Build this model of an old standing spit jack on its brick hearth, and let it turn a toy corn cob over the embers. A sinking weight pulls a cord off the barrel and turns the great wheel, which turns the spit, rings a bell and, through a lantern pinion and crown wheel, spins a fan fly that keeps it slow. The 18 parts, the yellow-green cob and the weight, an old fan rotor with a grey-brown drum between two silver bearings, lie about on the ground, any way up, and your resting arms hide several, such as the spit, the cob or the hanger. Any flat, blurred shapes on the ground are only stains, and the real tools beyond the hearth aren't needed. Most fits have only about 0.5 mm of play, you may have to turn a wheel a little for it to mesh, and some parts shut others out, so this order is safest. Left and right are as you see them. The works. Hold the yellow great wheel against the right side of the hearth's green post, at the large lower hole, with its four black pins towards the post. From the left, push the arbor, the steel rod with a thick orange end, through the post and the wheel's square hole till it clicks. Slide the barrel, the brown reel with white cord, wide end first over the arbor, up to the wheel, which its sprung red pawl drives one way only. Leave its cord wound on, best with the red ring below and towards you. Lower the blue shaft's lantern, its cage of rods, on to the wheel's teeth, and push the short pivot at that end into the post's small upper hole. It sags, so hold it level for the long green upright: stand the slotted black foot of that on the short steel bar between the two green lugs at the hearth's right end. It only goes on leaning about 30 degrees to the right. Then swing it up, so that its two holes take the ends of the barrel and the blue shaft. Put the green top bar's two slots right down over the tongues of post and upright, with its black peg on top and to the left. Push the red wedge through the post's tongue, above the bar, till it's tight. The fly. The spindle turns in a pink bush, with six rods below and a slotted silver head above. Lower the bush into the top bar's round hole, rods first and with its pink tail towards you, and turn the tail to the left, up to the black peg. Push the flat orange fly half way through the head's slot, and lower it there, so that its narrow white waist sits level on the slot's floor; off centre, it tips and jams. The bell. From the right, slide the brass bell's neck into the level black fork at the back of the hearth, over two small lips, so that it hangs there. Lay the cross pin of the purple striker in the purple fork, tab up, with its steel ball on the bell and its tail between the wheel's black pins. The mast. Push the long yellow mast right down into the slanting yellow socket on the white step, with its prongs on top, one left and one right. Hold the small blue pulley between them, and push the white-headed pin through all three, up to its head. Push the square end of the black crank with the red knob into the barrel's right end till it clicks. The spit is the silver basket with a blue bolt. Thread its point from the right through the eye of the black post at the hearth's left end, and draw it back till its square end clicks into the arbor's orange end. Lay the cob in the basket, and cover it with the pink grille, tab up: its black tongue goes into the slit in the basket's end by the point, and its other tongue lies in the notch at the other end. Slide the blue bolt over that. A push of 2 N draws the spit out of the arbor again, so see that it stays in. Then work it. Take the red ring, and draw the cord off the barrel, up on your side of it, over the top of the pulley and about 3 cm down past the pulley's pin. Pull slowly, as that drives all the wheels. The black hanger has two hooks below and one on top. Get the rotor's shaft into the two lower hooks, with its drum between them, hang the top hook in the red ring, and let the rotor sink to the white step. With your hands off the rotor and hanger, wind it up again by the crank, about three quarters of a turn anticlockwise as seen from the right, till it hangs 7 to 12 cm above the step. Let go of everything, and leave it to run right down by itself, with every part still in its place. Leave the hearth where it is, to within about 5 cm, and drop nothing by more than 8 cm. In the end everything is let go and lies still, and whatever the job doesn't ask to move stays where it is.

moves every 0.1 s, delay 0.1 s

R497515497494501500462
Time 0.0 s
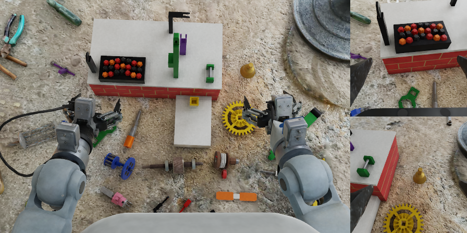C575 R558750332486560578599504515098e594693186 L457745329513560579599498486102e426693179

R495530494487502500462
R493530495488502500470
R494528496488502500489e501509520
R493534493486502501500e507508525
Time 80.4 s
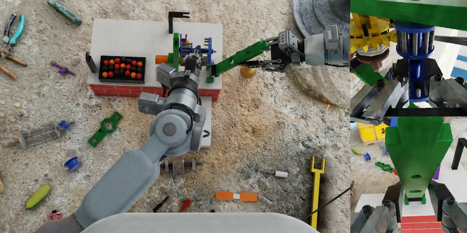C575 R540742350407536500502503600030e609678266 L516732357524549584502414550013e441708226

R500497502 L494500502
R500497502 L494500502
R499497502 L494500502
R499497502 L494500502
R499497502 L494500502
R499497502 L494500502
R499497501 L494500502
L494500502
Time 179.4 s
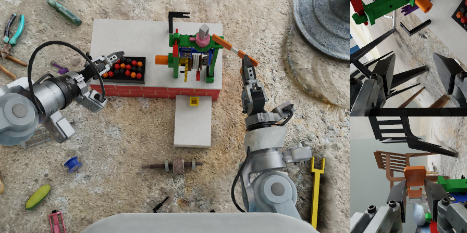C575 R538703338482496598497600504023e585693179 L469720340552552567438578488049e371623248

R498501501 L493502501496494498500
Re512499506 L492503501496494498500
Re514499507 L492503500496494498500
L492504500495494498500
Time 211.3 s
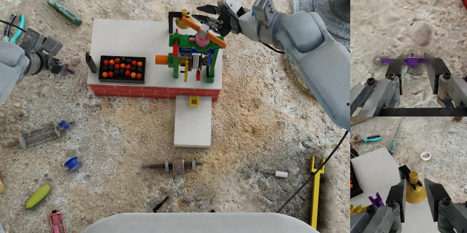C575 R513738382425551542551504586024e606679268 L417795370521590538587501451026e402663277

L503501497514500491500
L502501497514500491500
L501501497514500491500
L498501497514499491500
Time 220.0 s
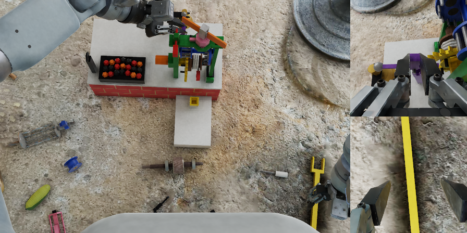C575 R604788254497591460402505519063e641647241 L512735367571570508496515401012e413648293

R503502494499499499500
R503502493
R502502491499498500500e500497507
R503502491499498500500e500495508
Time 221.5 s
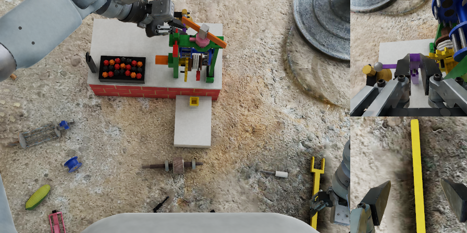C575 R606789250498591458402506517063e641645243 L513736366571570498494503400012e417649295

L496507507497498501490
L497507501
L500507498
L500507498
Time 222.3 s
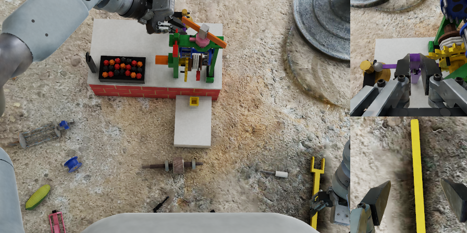C575 R606789250498591458402506517063e641645243 L512739368571570497495501400012e422651297

L500500500500500500490
hold
hold
hold
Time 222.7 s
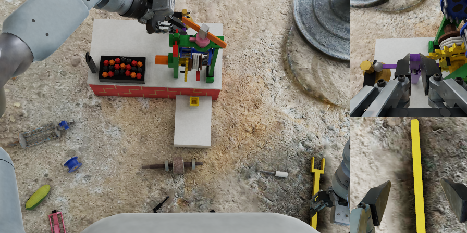C575 R606789250498591458402506517063e641645243 L512739368571570497495501400012e422651297

hold
L499500499
L498498497499499500490
L498498497
L499499498
hold
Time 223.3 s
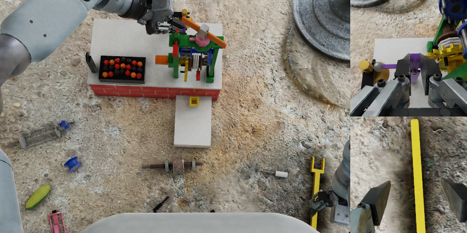C575 R606789250498591458402506517063e641645243 L512738367572570497496501400012e422651296

hold
L499500500
L498502500
L498503500
L498505500
L498507499
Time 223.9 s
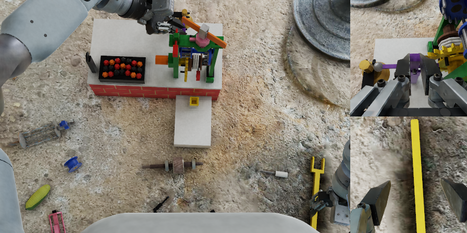C575 R606789250498591458402506517063e641645243 L512739367572570497496501400012e422651296

L498507499
L498507500
L498507500
L498507501
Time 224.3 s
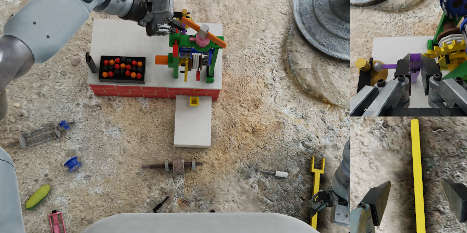C575 R606789250498591458402506517063e641645243 L512741367572570497495500400012e423652296

L498506501
L498504501
L498503501
L498503501
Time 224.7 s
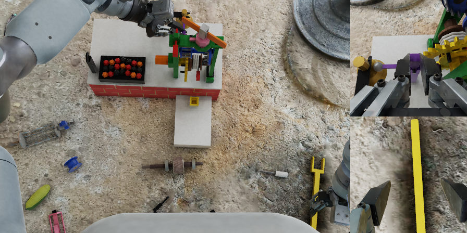C575 R606789250498591458402506517063e641645243 L512742367572570497495500400012e424652296

L498503501
L498503501
L498503501
L498503501
L498503501
L499501500
L499499500
L499499500500500500514
L499499500500500500509
L499500500500500500507
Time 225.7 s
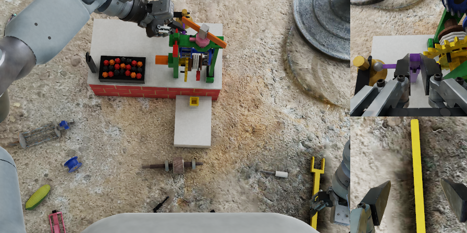C575 R606789250498591458402506517063e641645243 L512742367572570497496500400020e423652296

hold
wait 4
L495494500
L489488500
L480475502
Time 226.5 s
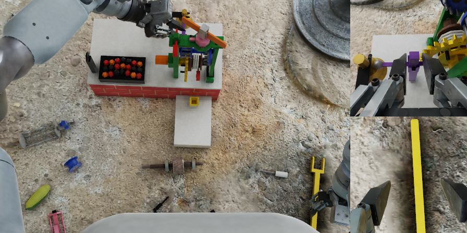C575 R606789250498591458402506517063e641645243 L509740367571570497496500400020e421651296

L477466502
L487475502
L499489500
L504499497
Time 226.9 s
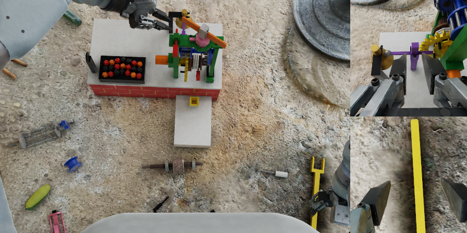C575 R606789250498591458402506517063e641645243 L503732368572570497496501400020e415647294

hold
hold
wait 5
R498511499499500500466
R496520498499500499466
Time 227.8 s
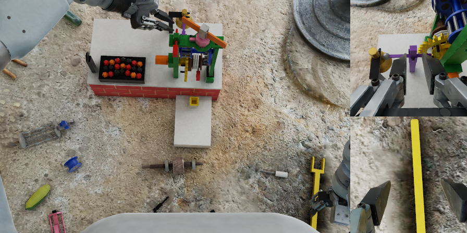C575 R605790251498591458402505516056e640647244 L504732367572570497496501400020e415647295

R497522496499500499475
R500518493499500499492
R502515493e495505511
R502512493e495502512
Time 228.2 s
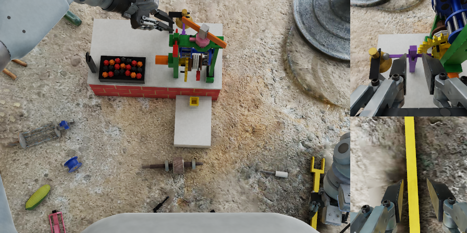C575 R603798249498591458402506516031e638651247 L504732367572570497496500400020e415647295

R504506497
R503505498
R502506498
R501507496
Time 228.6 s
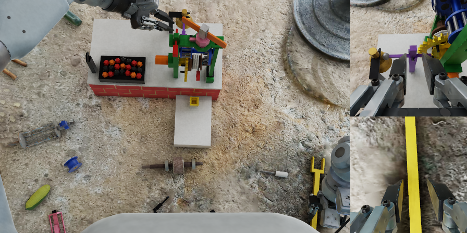C575 R604800248499591458402506516031e636652250 L504732367572570497496500400020e415647295

R502508494e496501510
R502508494e496500512
R504504498
R503501500
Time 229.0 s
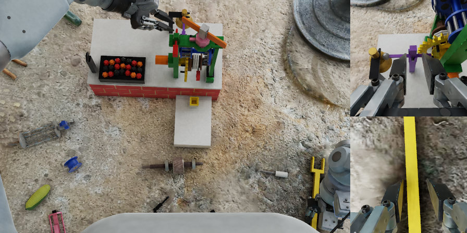C575 R604803246499590457401507516031e635653253 L504732367572570497496500400020e415647295

hold
R501500500500500500469
R501500500500500500469
R502500500500500500479
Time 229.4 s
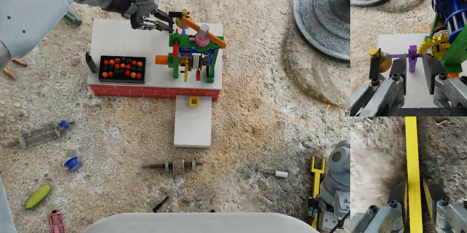C575 R604803246499590457401506516014e635653253 L504732367572570497496500400020e415647295

R502500500500500500487
R502500500500500500487
R502500500500500500487
hold
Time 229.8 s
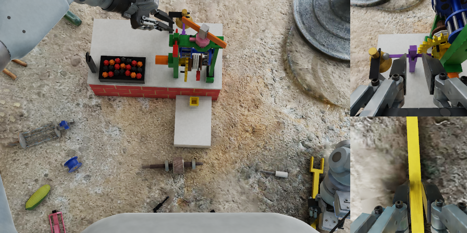C575 R604803246499590457401506516014e635652253 L504732367572570497496500400020e414647294

hold
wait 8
R500485502501499499490 L494502497500495500540
R501471504501498499490 L488504494499490500540
R496463507502498500490 L485504489499488500530
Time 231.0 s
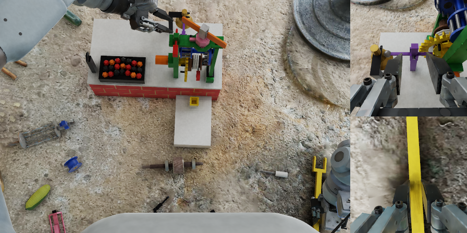C575 R606798247501591458401508515014e637649251 L500733367571570503504500400050e411646292

R493475506 L495501490499493500511
R493479514505494499490 L494501488499492500500
R497477522508489496490e504483501 L488502489499487500500
R495480521507491498490e503485503 L487504488499489500500
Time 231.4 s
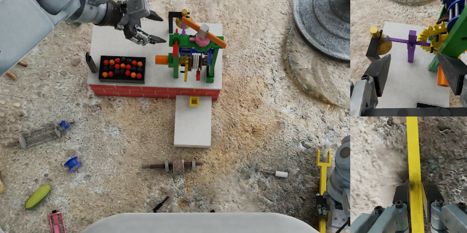C575 R607788252508593464401511507014e640642248 L495735365569571514521499402060e400646284

R494481522507489498490 L491503485499489500500
R498480526509487495490 L487503486499485500500
R493485520507491498490 L489503487499490500500
R489487521508492499490 L492504485498490500500
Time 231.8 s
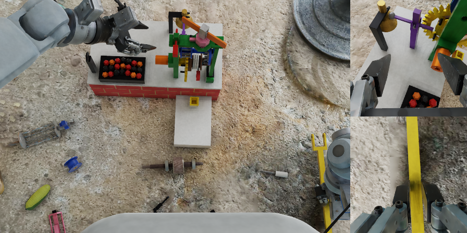C575 R606781262518596477402517492014e641638249 L489737361565572525539497408060e390647274

R490486528510490497490 L488503488499486500500
R487488523508492498490 L487505487499489500500e484507477
R484490524509492499490 L491505485499490500500e487507479
R483490530511490499490 L488504487499487500500
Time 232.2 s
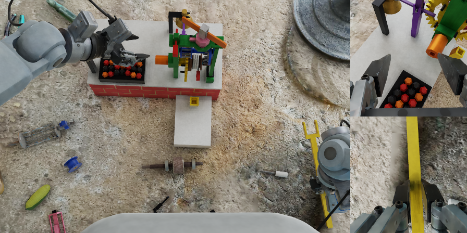C575 R604777271523597491404522484014e641637249 L484739358559573535554496416060e385648267

R482490527509492500490e497498511 L489505485498489500500
R480491526509493500490e496499513 L490506485499489500500
R480490528511492499490 L488506486499488500500
R477490526510492499490 L488508483499488500500
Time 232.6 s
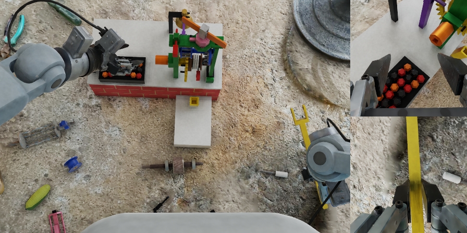C575 R598773283525597508406526477014e640637253 L478742353552574543568495427060e381649260

R475491525510493500490 L489507484499489500500
R472491527511494501490 L489506483499489500500
R471491526511494501490 L488506485499488500500
R480494515506496501490 L495503489499493500500
